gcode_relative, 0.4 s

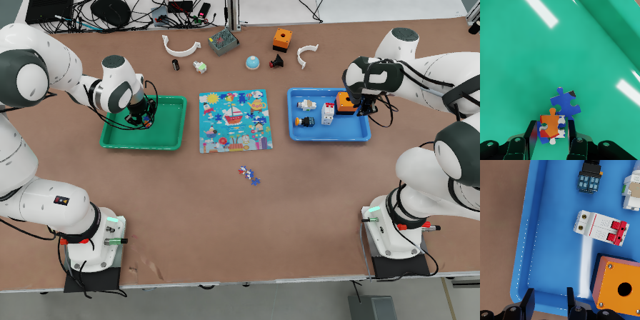R 370 -449 152, 0 0 -100, 99 14 0, 36. L 438 392 23, -1 0 -100, 67 -74 0, 35. Camera -233 9 1076, 41 0 -91, -4 -100 -1

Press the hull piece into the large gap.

T1 G91 G1 X0.0 Y0.0 Z0.0 A0.0 B0.0 C0.0 S36.3
T2 G91 G1 X2.0 Y1.5 Z-2.4 A0.0 B0.0 C-0.5 S34.0
